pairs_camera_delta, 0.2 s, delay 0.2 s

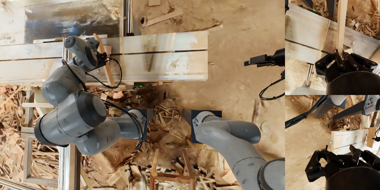R 549 -153 686, -30 4 95, -95 -2 -30, 88. L -284 -246 981, 19 3 98, -93 32 17, 18. Camera 1148, -18 -3 -98

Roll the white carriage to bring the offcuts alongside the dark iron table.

R: grip=-1 | L: position x=-22 y=+34 z=+2 rotation rx=-4.5 ry=-1.0 rz=-23.7 grip=-18
